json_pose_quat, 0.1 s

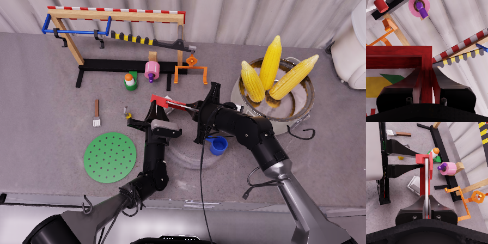R 444 -25 183, 53 58 -62, 84 -24 49, 4. L 465 75 149, 100 4 0, -3 86 51, 14. Camera 139 0 772, 40 -1 -91, 3 -100 2
{"right": {"position": [0.444, -0.025, 0.183], "rotation": [0.036, -0.657, -0.615, -0.435], "gripper": 0.004}, "left": {"position": [0.465, 0.075, 0.149], "rotation": [0.678, 0.174, 0.686, 0.199], "gripper": 0.014}}

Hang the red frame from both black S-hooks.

{"right": {"position": [0.447, -0.021, 0.179], "rotation": [0.034, -0.654, -0.615, -0.439], "gripper": 0.000}, "left": {"rotation": [0.678, 0.173, 0.687, 0.198], "gripper": 0.000}}
